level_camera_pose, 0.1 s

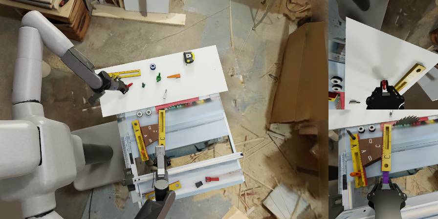R -14 1122 -36, -1 87 50, 100 0 2, 22. L -215 1120 343, 27 94 22, -56 -3 83, 12. Camera 1135, 0 98 19, 100 0 0
R497781241499587550600500502022 L446780336527594522444497583012

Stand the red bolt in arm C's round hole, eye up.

R497781241499587550600500502000 L446779336526594522444497583000
